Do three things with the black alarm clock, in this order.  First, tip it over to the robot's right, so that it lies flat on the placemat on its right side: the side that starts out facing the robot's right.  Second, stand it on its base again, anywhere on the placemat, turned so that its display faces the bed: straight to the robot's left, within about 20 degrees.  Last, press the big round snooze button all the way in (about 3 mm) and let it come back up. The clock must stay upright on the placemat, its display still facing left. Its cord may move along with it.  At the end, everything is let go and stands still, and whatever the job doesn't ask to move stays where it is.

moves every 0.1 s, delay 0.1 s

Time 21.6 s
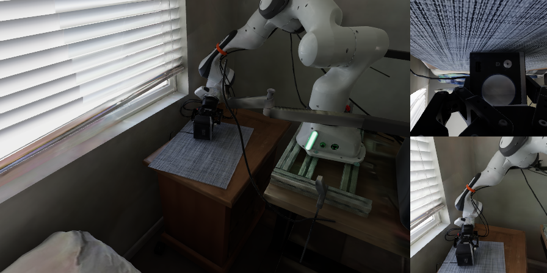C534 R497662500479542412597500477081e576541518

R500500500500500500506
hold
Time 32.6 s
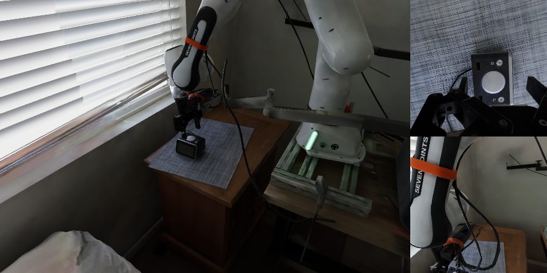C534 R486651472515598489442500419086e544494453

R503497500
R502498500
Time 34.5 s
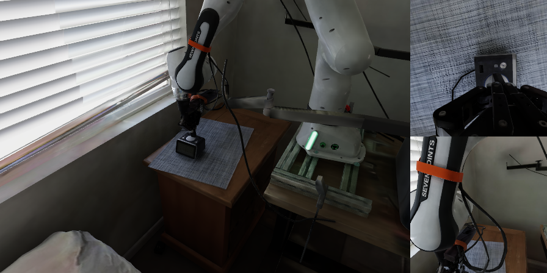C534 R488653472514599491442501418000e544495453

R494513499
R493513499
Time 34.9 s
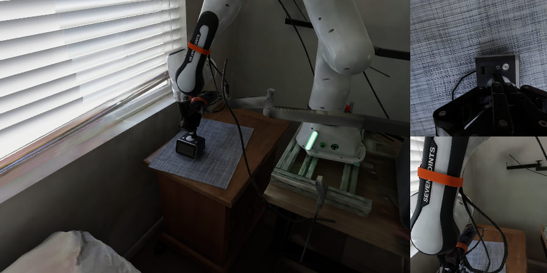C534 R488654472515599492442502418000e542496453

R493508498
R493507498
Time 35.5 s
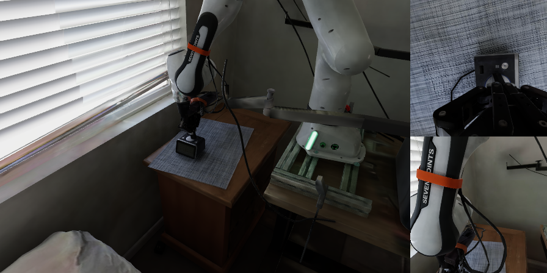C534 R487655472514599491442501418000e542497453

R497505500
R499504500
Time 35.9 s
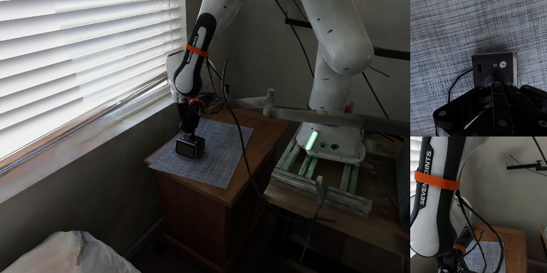C534 R486655472514599491442500419000e541497454

R500504500
R500504500
R500504500
R501504500
R501504500
R501504500
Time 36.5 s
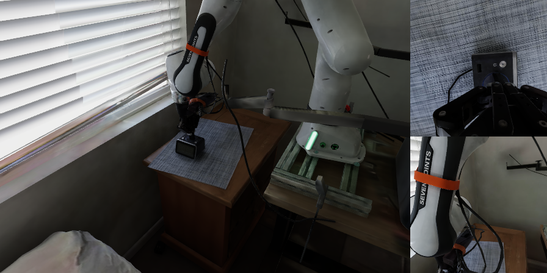C534 R486655472514599490442500418000e541497454

R501504500
R501495500500499500540
R501486500500499500540
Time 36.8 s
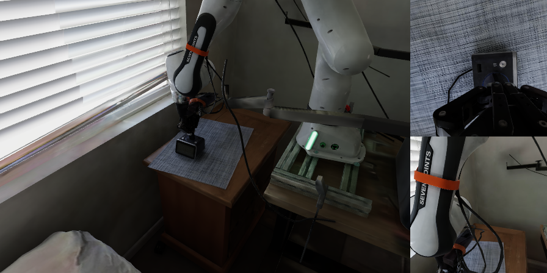C534 R486655472514599490442500418002e541497454

R507470497500499499540
R515454494500500499540
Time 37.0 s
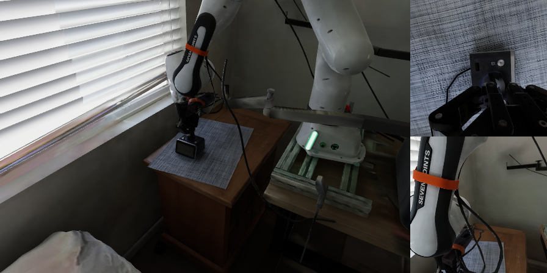C534 R485655472513599490442500418021e542496453

R520441492500500499540
R524432491500500498540
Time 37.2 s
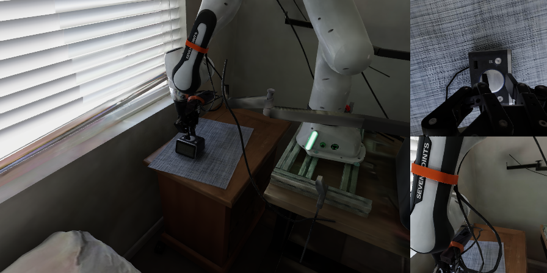C534 R485650471512599490442499418041e545493453

R526436491501500498540
R526445492501500498536
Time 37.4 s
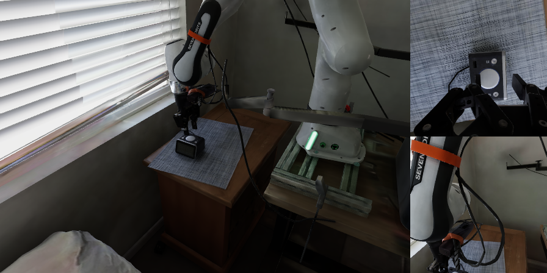C534 R486640470512599489443498418064e552488451

R524462494502500498527
R522476496502500498517
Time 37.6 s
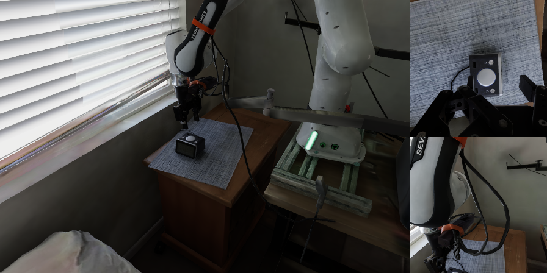C534 R487636469512599489443498418079e555486451

R519485498502500497508
R517490498502500497500
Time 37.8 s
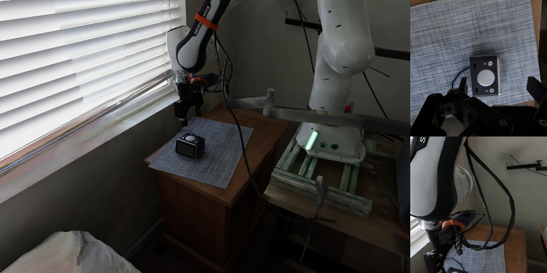C534 R488635469512599489443498418086e556484450

R516490499502501497500
R515490499
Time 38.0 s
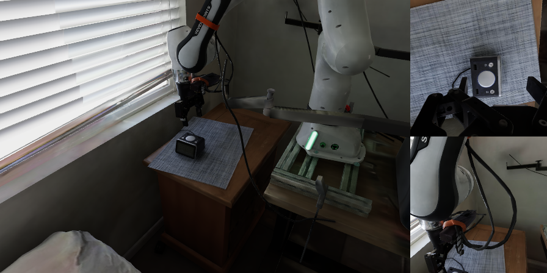C534 R488635469513599490443499418086e557484450

R512490499
R508491499
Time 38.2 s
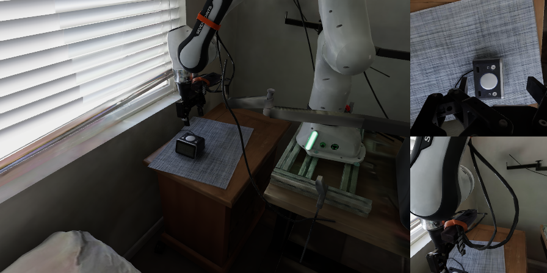C534 R490634469514599490443500418086e558483450

R504493499
R502497500
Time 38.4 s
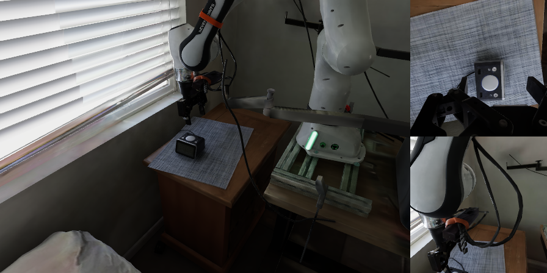C534 R491632469514599491442501418086e560482449

hold
R499502500
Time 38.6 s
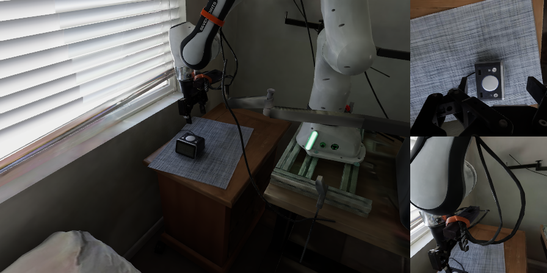C534 R492631469514599491442501418086e560482449

R498503500
R498503500
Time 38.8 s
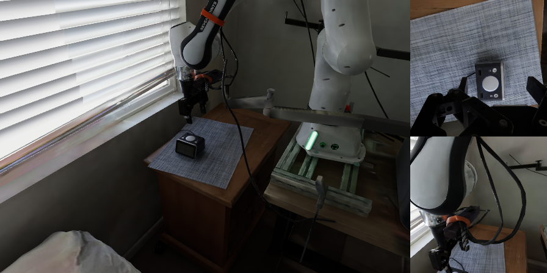C534 R492632469514599491442501418086e560482449

R498503501
R498503501
R498503501
R498503501
R498502501
R497502501
R497501501
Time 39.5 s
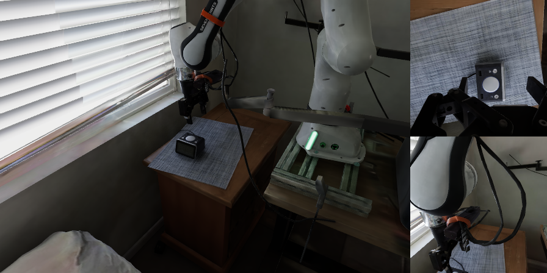C534 R492632469515598491442501418086e560482449

R496500501
R497500501
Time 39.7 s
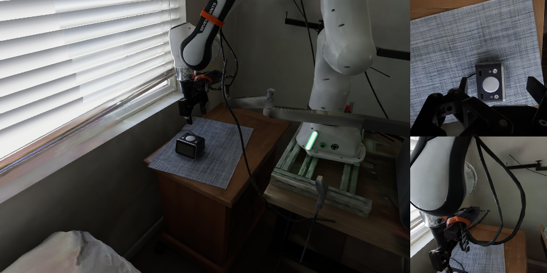C534 R492632469515598491442501418086e560482449

R498500500
hold
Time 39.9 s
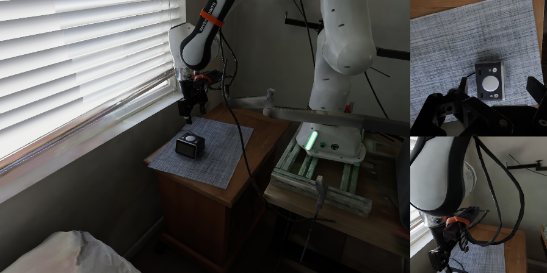C534 R491632469514599491442501418086e560482449

hold
hold
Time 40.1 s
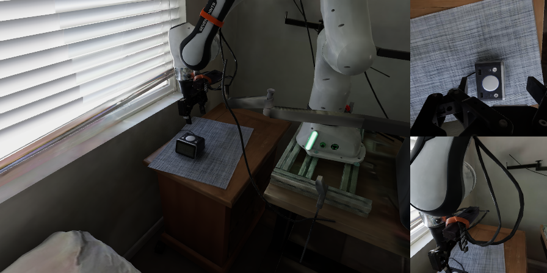C534 R491632469515599491442501418086e559482449

hold
hold
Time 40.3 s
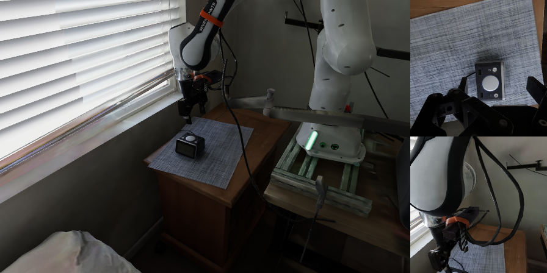C534 R491632469515599491442501418086e559482449

hold
hold
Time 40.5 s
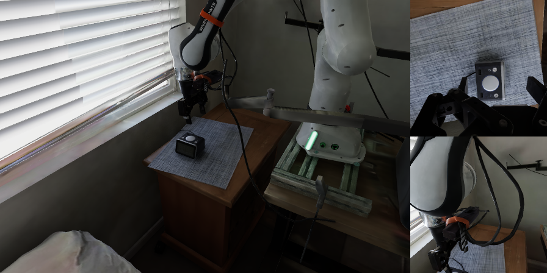C534 R491632469515599491442501418086e559482449

hold
hold
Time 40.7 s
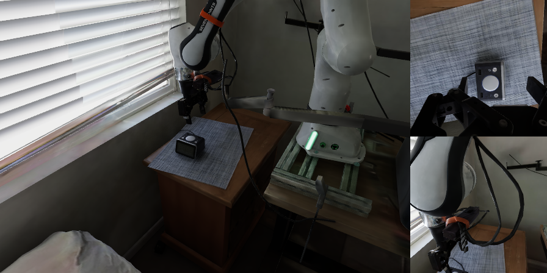C534 R491632469515599491442501418086e559482449

hold
hold
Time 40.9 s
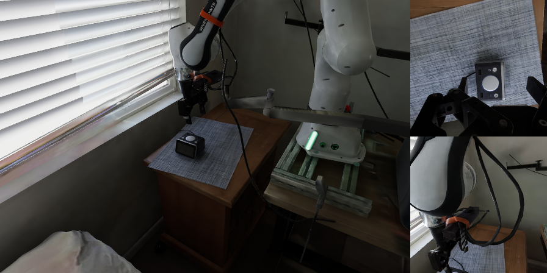C534 R491632469515599491442501418086e559482449

hold
hold
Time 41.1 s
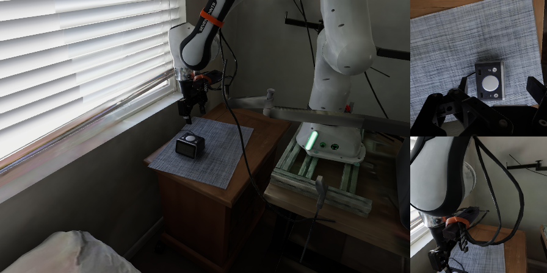C534 R491632469515599491442501418086e559482449

done
